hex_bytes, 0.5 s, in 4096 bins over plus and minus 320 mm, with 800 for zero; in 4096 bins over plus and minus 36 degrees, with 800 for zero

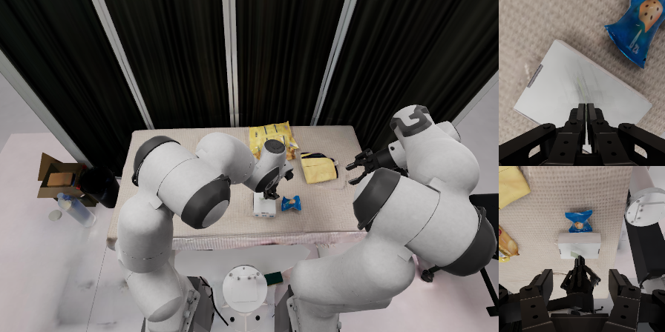R 389 836 545, -67 74 2, -3 -1 -100, 52. L 94 1024 560, -1 100 0, 54 0 -84, 2. Camera 1108, 2 82 57, 100 -2 0

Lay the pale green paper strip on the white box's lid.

8008008008008008006287F080181E800800800FFB
